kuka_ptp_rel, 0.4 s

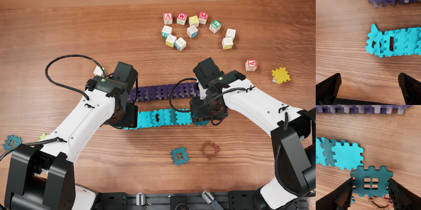R joints 27 102 61 -45 -11 21, 265 -85 51, -4 19 -98, 8 -98 -19, 52. L joints -22 92 58 -59 -6 -19, 244 176 92, -1 11 -99, -4 -99 -11, 75. Camera 34 33 887, 31 2 -95, -2 -100 -3

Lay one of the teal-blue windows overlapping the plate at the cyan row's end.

R: PTP_REL {A1 0.05, A2 -0.06, A3 0.03, A4 0.12, A5 0.25, A6 -0.23}
R: GRIP(48.4)
L: PTP_REL {A1 13.80, A2 -4.65, A3 -4.12, A4 0.47, A5 0.92, A6 16.68}
L: GRIP(76.2)
